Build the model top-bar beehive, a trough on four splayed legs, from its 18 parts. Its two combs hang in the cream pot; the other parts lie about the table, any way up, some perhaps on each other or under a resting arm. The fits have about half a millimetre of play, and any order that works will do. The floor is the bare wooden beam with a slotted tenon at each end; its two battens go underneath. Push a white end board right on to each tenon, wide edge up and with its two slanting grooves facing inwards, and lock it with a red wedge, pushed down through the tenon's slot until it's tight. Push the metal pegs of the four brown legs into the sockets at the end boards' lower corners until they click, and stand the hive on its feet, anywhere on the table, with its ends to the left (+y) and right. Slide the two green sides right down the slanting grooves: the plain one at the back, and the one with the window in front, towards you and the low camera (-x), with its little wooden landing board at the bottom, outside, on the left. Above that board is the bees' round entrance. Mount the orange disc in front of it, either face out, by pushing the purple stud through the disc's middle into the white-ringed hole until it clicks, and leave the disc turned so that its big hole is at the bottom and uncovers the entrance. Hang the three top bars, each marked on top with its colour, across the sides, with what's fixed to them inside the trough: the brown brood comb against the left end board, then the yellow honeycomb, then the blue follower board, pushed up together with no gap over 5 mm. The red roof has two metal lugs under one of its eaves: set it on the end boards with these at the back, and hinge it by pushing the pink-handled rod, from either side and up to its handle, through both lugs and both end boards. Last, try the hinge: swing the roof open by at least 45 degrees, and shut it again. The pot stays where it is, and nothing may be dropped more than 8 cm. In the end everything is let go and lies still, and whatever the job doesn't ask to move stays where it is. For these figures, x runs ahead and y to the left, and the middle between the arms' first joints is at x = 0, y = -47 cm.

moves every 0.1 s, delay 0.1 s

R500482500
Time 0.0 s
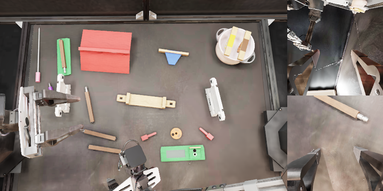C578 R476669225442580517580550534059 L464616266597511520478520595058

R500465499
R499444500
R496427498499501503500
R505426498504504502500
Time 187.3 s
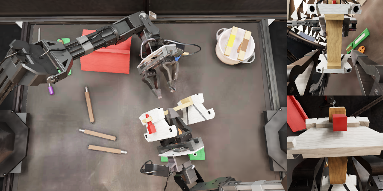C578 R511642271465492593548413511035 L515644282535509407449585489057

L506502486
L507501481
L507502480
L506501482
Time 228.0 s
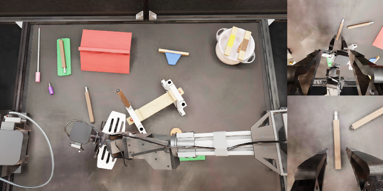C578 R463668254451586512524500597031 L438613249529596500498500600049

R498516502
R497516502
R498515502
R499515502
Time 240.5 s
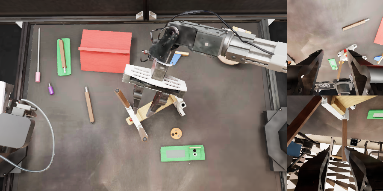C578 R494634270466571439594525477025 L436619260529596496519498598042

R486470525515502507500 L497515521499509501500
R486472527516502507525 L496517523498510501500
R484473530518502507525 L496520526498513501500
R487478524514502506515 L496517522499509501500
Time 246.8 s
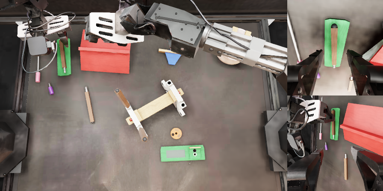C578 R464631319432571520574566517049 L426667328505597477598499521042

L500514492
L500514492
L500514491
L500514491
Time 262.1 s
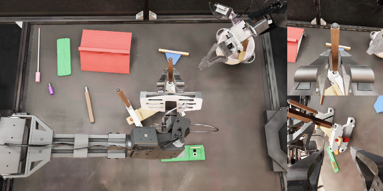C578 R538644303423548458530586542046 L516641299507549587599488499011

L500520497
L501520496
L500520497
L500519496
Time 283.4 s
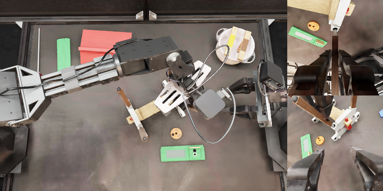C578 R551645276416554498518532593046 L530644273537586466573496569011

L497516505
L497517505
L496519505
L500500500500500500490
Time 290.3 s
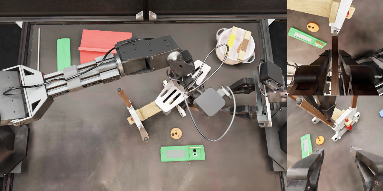C578 R551645276416554498518532593046 L530646274536587466572498569011

L498511504
L498511504
L498511504
L498511505
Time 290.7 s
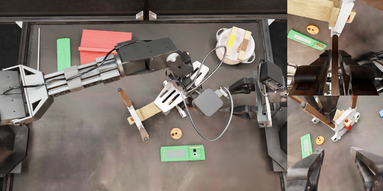C578 R551645276416554498518532593046 L529648274536587466572498569011

L498510504
L498509505
L498509504
L498509504
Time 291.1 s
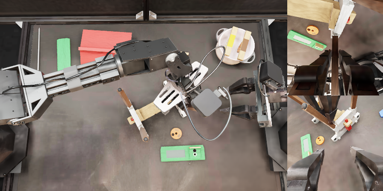C578 R551645276416554498518532593046 L529649274537586465572497569011

L498509504
L499509503
L498509503
L498509503
L500500500500500500490
hold
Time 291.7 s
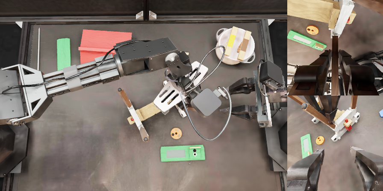C578 R551645276416554498518532593046 L529649274537586465572497569011

hold
hold
L499501500500500500516
L500501500500500500516
L500501500500500500512
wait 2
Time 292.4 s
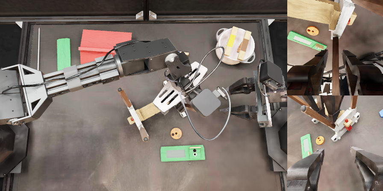C578 R551645276416554498518532593046 L529649274537586465572497569025

L501498501
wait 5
L493485505500499501500
L487471510
L484467511501491504500
L485470509502484506500
L487478503502481508500
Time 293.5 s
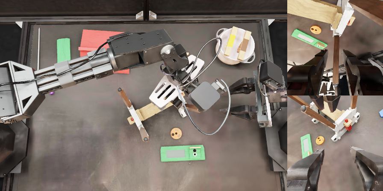C578 R551645276416554498518532593046 L525642278536588469565501576025

L487484497502481508500
L487487493502482509533
L487488494503482509533
L487491494502482509520
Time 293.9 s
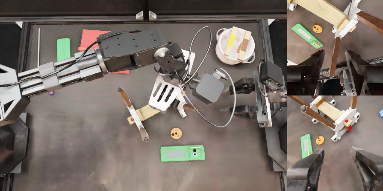C578 R551645276416554498518532593046 L521638278533592477546506589046

L487492496502482509500
L487495496502482509500
L486498496502482509500
L487502496503482509500
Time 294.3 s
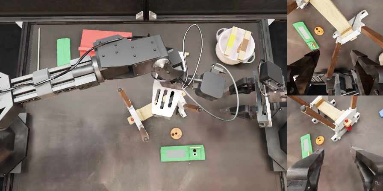C578 R551645276416554498518532593046 L517637277526596486519509598057

L487505496503482509500
L487507496503482509500
L487509497503482509500
L487511498503481509500
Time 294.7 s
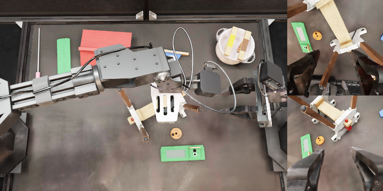C578 R551645276416554498518532593046 L513640276517598493493509599057

L487515498503481509500
L487518498503483509500
L488519497503486509500
L490518497502489508500
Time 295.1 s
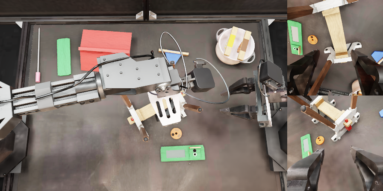C578 R551645276416554498518532593046 L510644276510599497472506596057

L491519497502491507500
L492518498502492506500
L493518498501493506500
L494517498501495506500
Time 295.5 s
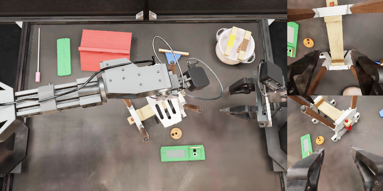C578 R551645276416554498518532593046 L507647275505600499459503591057

L494516497501495506500
L494516498502495506500
L495515498502495505500
L496512498501498504500
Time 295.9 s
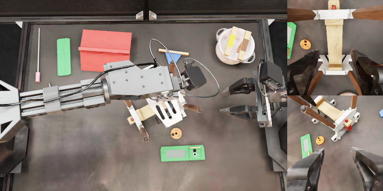C578 R551645276416554498518532593046 L506650275501600499452501588057

L497510497501500503500
L497509498501500503500
L497509498501500503500
L497509499501501503500
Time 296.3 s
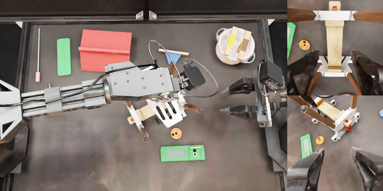C578 R551645276416554498518532593046 L506650275501600499452501588057

L497508499
L498505498
L499504499
L499503500
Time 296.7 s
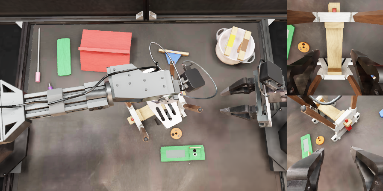C578 R551645276416554498518532593046 L506652275499600500452499588057

hold
hold
hold
L500506500
L500513499
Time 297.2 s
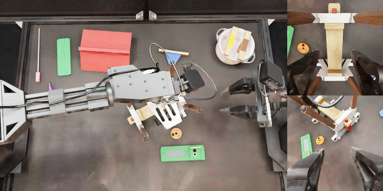C578 R551645276416554498518532593046 L505653275498600500453499588057

L500517500
L500517501
L500511501
L500509501
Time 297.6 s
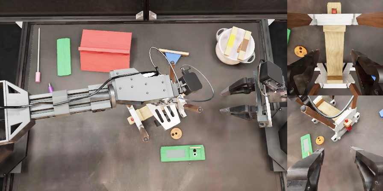C578 R551645276416554498518532593046 L505658274498600500453499588057

L501508501
L501508501
L501506501
L501506501
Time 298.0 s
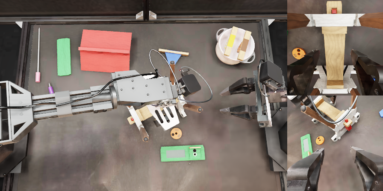C578 R551645276416554498518532593046 L505661274498600500453499588057

L501507501
L500505501
L501504501
L501502501
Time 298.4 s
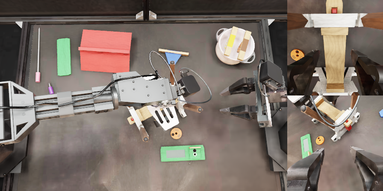C578 R551645276416554498518532593046 L505663274498600500453499588057

hold
hold
hold
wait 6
L499500501500499500460
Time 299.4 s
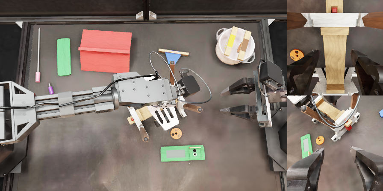C578 R551645276416554498518532593046 L505663274498600500453499588057

L500499501500499499460
L500499500500499499460
L500499500500500500466
L500499499500500500466
